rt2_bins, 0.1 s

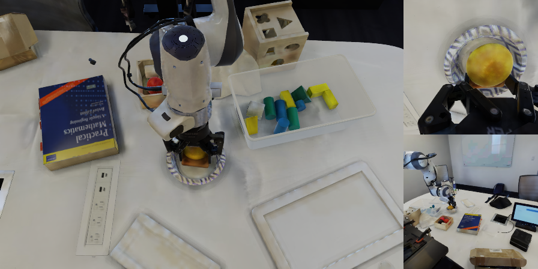R 692 122 50, 18 4 -98, 9 99 5, 67. Camera 986 145 749, -46 -1 -89, -1 100 -1

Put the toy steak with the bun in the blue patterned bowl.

0 128 128 125 128 128 128 173
